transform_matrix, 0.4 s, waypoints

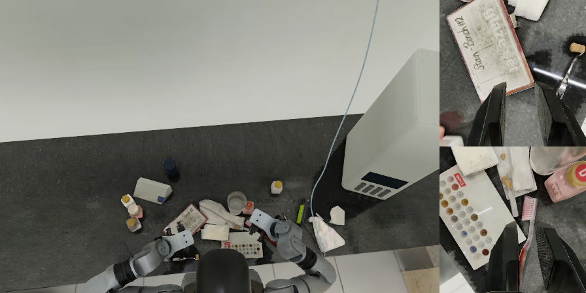R 222 -127 99, 30 43 -85, 86 -52 4, 14. L 184 145 91, 32 -27 -91, -91 -36 -22, 23. Camera 14 17 1084, 48 -2 -88, -3 -100 1
right matrix: 0.423 0.856 0.297 0.222 0.741 -0.515 0.431 -0.127 0.522 0.038 -0.852 0.099; gripper: 0.014
left matrix: 0.268 -0.907 0.324 0.184 -0.894 -0.360 -0.268 0.145 0.359 -0.218 -0.907 0.091; gripper: 0.023

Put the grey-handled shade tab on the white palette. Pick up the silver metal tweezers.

right matrix: 0.345 0.922 0.174 0.226 0.833 -0.387 0.397 -0.102 0.433 0.008 -0.901 0.070
left matrix: 0.197 -0.976 0.090 0.151 -0.976 -0.204 -0.081 0.133 0.097 -0.072 -0.993 0.058; gripper: 0.022
